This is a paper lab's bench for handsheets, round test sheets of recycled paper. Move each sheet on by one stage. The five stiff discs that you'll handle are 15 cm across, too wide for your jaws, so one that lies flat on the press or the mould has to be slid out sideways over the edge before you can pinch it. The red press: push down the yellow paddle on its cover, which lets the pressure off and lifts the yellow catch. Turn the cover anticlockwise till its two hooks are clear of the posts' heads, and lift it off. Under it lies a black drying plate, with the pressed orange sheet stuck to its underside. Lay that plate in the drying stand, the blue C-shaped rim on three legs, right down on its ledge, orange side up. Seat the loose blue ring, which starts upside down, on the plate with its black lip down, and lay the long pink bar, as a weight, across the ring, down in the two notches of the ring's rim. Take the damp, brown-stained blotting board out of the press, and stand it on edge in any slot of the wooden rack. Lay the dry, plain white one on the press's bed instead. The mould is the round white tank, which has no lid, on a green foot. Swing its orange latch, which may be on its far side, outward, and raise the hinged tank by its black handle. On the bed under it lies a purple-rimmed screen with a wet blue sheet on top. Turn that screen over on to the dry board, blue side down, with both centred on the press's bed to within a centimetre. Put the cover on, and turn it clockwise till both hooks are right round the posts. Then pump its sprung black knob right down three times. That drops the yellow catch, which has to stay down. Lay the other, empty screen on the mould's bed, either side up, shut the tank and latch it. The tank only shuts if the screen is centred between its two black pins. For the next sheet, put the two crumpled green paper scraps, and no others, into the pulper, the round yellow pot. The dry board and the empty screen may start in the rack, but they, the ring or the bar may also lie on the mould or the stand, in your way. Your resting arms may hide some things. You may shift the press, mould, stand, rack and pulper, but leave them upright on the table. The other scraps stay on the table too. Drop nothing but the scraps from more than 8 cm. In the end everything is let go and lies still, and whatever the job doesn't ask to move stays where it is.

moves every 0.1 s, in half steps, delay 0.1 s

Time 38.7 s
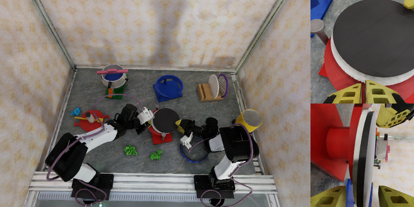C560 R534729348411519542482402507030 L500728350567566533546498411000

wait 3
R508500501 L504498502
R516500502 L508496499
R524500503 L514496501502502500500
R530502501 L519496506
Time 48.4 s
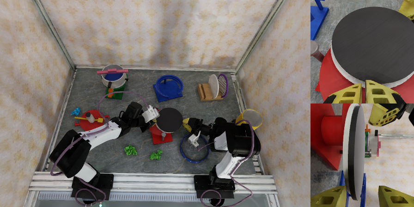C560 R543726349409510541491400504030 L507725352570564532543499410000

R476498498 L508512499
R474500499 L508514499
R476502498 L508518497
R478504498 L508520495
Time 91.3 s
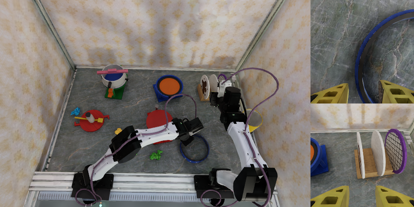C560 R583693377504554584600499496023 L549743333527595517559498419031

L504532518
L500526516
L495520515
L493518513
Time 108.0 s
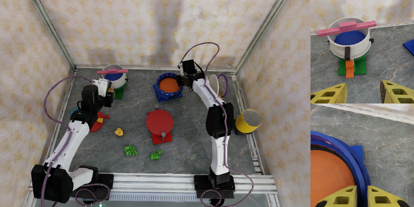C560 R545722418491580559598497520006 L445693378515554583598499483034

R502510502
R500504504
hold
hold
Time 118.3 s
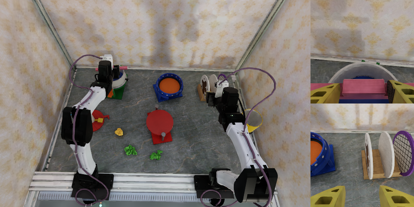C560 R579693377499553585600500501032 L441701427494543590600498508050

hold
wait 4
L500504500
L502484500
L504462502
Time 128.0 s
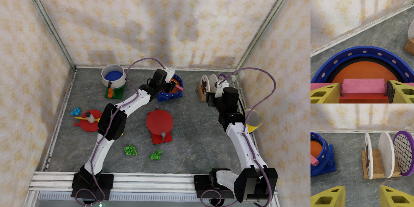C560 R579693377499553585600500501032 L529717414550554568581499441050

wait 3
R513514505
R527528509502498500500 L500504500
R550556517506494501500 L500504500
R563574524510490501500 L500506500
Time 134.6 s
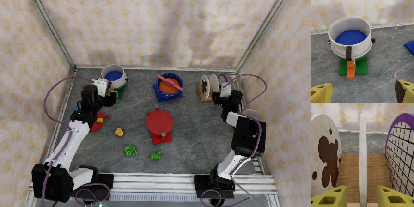C560 R597723400491543590600500510027 L444693378515553583599498484069

hold
R500502500500500500473
R500502500500500500473
R500492500500500500491
R500482498500500500495
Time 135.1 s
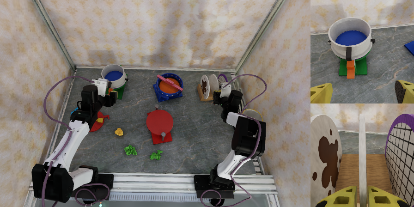C560 R597723400491543590600500510006 L444693378515553583599498484069

R500468498500500500495
R500452498500500500495
R500438496
R499426494
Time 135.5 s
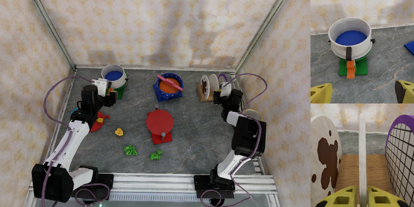C560 R597723400491544589600500510006 L444693378515553583599498484069

R499410492
R499400492
R503398472
R505400453
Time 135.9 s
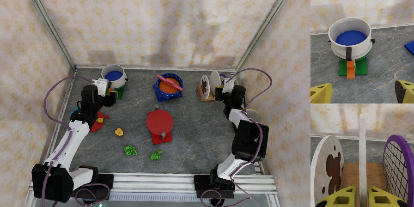C560 R597713401491543590600500510006 L444693378515553583599498484069

R505406435
R508412427
R510420423
R506424421
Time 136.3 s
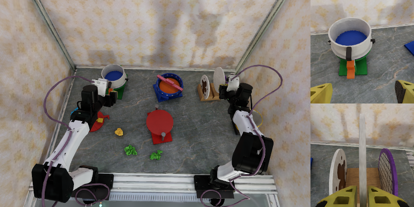C560 R598700394493542591600500508006 L444693378515553583599498484069

R490426427497492506495
R479422434497490510495
R462412446498486522495
R448408449499482532495
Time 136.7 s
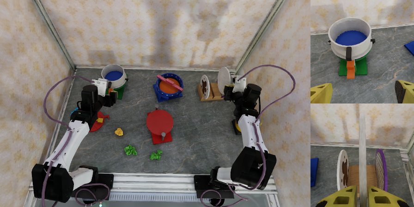C560 R599690386493542590600502507006 L444693378515553583599498484069

R423422440498476555495
R402442428493470573495
R383472420487464586495
R375492416481462590495
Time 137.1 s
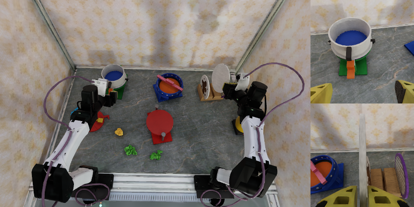C560 R590678381476538589596524516006 L444693378515553583599498484069

R370522413473458593495
R368536413467456592495
R367536417467452588495
R367530417466450584495
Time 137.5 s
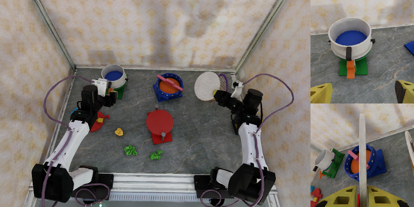C560 R575684371448534579574564521006 L444693378515553583599498484069

R371536417464450580495
R377542416461448574495
R389554421461450566495
R402566430462452558495
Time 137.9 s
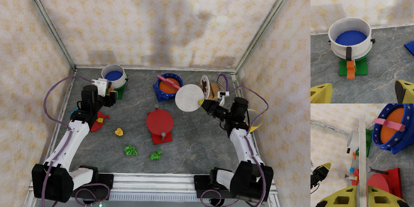C560 R557694362423524559540591515006 L444693378515553583599498484069

R426574441469460545495
R441568450475466535495
R455556458487472526495
R464550462494474521495
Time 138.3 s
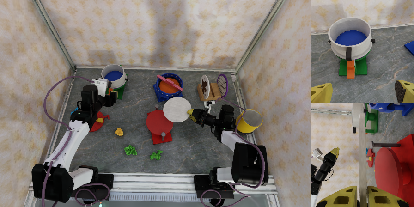C560 R546710356411516542517599498006 L444693378515553583599498484069

R458546462498480516495
R450542463501482512495
R450526465507486507495
R459514474509492505495
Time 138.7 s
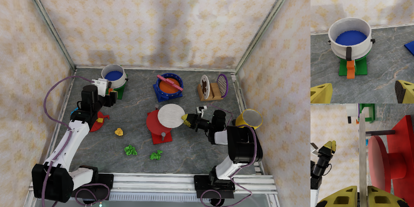C560 R539721353407512534510599493006 L444693378515553583599498484069

R478502482508498503495
R491498487506502501495
R499498488
R503502488
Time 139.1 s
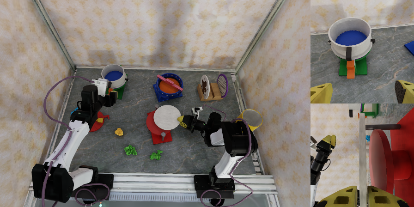C560 R535721352406509532509600498006 L444693378515553583599498484069

R500506484
R500508482
R501506486
R499500492
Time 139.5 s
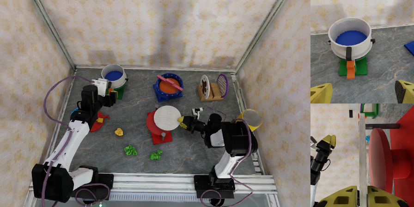C560 R535722351406509533509600497006 L444693378515553583599498484069

R500498498
R500496498
R500496498
R500496498
R500496500
R500496500
R500496500
hold
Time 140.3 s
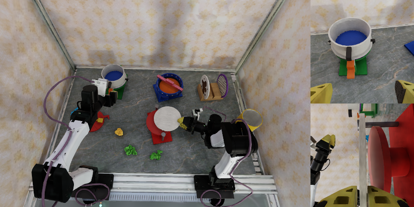C560 R535722350406509533509600497006 L444693378515553583599498484069

hold
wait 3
R496508500
R492512499
R488522499
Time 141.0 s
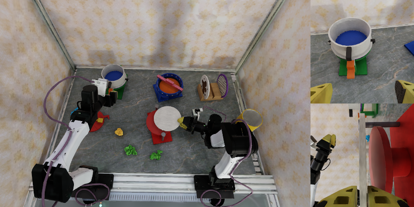C560 R535721350406509533509600497006 L444693378515553583599498484069

R488530499498500500495
R492534501
R498528502
R500518502
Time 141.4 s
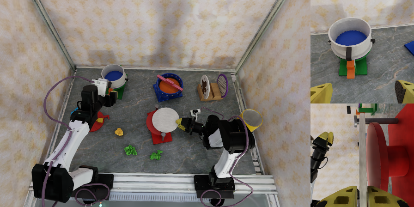C560 R533724349405509531509600498006 L444693378515553583599498484069

R502514502
R502514502496500502540
R500516502494500503540
R502516502494502501530
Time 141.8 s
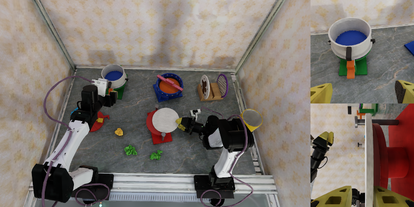C560 R533724349405508531509600500031 L444693378515553583599498484069

R502514502494502501500
R502510502
R502510500
R502506500
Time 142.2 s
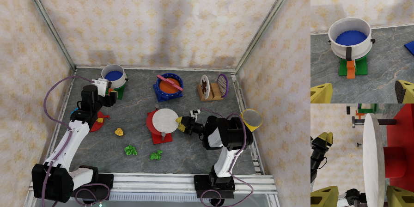C560 R533725349405509531508600498047 L444693378515553583599498484069

hold
R504508500
R506516499
R525518491
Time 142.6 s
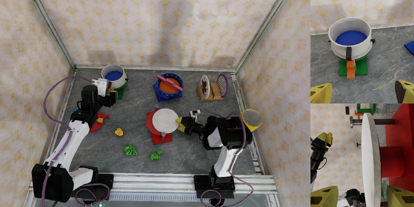C560 R533726349405509531508600497047 L444693378515553583599498484069

R545514485
R554504494504500500495
R546502501504494500495
R526500519502490500489
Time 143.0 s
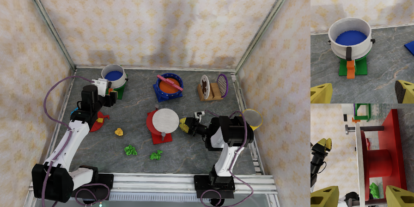C560 R540729350407510536508600495044 L444693378515553583599498484069

R514496539504488500491
R507494544504490502491
R506500536500490502495
R503508514494492503500
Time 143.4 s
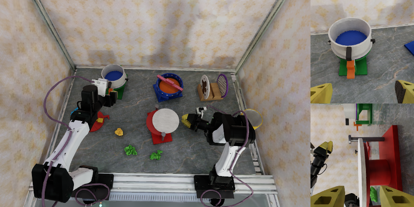C560 R542728357407509535509600499032 L444693378515553583599498484069

R502506504494492503500
R502502496496494500500
R502502496496494500500
R502500498498494500469
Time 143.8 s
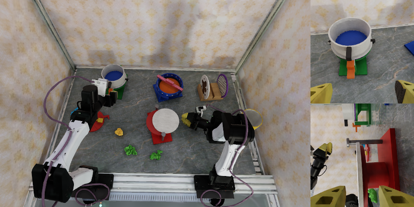C560 R542729358407509534509600497031 L444693378515553583599498484069

R504496498500494502469
R502494500502494502489
R502494498
hold
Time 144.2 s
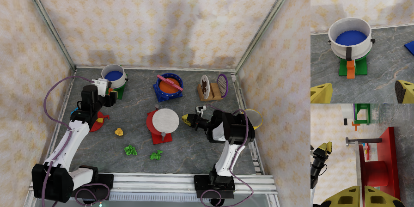C560 R543729358406509533508600496000 L444693378515553583599498484069

hold
R491498507
R481498514
R469498511
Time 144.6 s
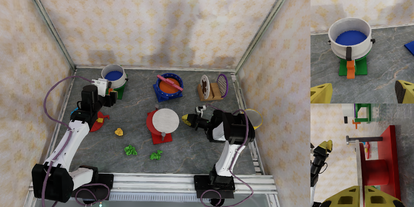C560 R543729358405509531508600497000 L444693378515553583599498484069

R458502506
R452506501
R454506503498508500500
R462506502498510500500
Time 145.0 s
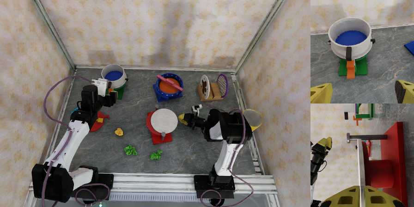C560 R537728358404508528508600498000 L444693378515553583599498484069

R468506501498510500500
R480508502496510500500
R488508503496510500500
R494510503496510498500
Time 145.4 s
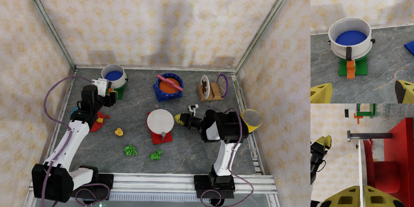C560 R532728358404508528508600499000 L444693378515553583599498484069

R496510500496510498500
R496510500496508498500
R496510498496508500500
R496506500498506500500
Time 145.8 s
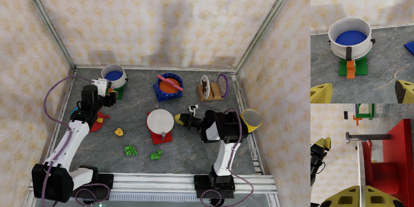C560 R532728358405508529508600498000 L444693378515553583599498484069

R498504500
hold
hold
hold
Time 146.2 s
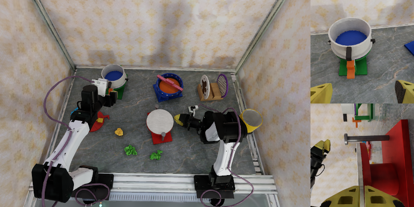C560 R532729358406509532508600497000 L444693378515553583599498484069

hold
hold
R516496502 L496510502498498500491
R533492505 L495520507498498500491
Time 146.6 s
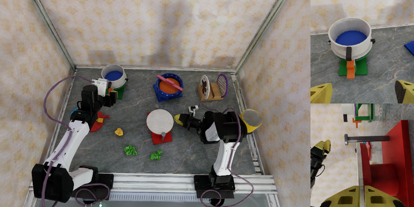C560 R532729358406509532508600497000 L444693378515553583599498484067

R554456513503506494500 L487538513496496500475
R568420515511510489500 L484552520496496500480
R572400519529522473500 L482556524498494500471
R573412521540532458500 L483552526500496500480
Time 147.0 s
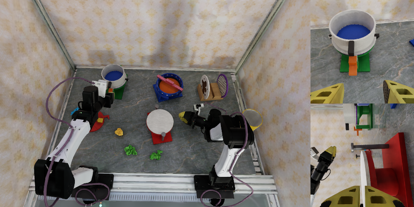C560 R540722361409511539511599500000 L442700380512557582599498486037

R575448524534542444500 L481554530502494500474
R582470532532550436500 L478560536502494500484
R586474533529550427500 L478570544502494500487
R588466537528548421500 L481572552504494500500
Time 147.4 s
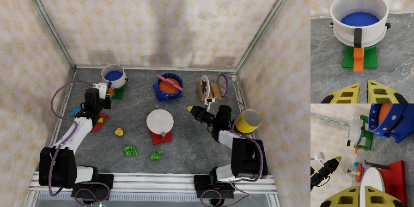C560 R549710364422520559536592517000 L438712383509560580600498490002

R592456539527544415500 L492556559506498499500
R594452536525542409500 L500538562510500499500
R594454533516538406500 L504516556512500501500
R591452529512534402500 L506498554514500501500
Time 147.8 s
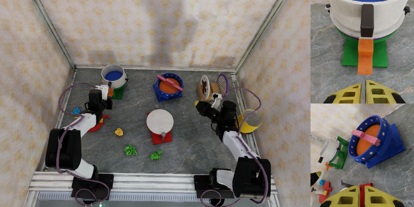C560 R560704370447535577571569517000 L436727389507563577600498493000

R589446525506530399500 L505478544514502501500
R590442519503526397500 L506468536514502499500
R584446511500522407500 L505466530512502499500
R575454506498520420500 L505466530512502501500
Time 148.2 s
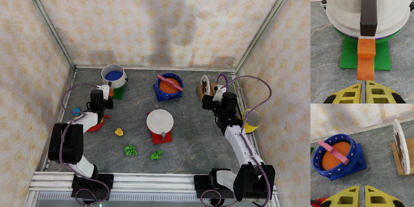C560 R571697376478548585595530508000 L436730392507563577600498493000

R552470499494514444500 L505466528512502501500
R534480495494508464500 L505466528512502501500
R521484494496504480500 L504472524512500501500
R514482497499502488500 L504482516506500499500
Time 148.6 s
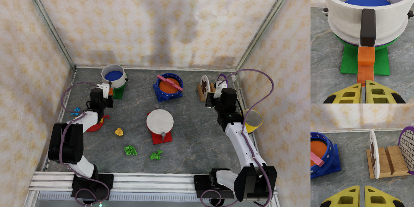C560 R577696377496553584600505501000 L437727394507560580600498493000

R510476499501500492500 L503494508
R506474501503500494500
R504474502504500496500
R504482500 L502504498
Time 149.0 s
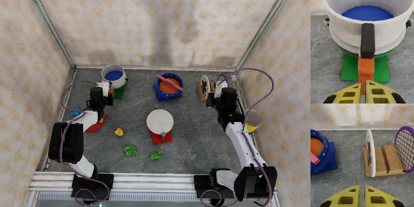C560 R578695377498554584600501501000 L437725396507558581600498492000

R502490498 L500504498
R502494498 L500504498
R502494498 L500504498
R500494498
